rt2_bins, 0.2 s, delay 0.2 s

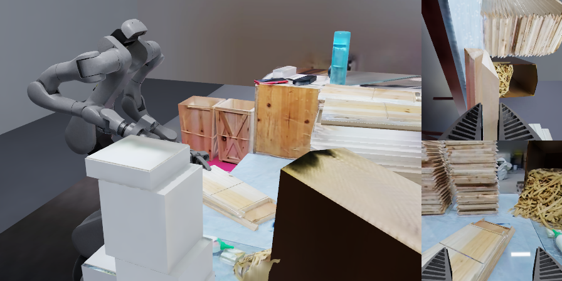R 340 -250 193, 93 2 -36, 1 -100 -2, 119. L 368 -19 43, 77 -64 1, -1 1 100, 22. Camera 980 -1668 833, -32 88 -34, 94 34 0

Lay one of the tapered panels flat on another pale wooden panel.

0 128 128 128 128 128 128 3 128 128 125 128 128 128 255
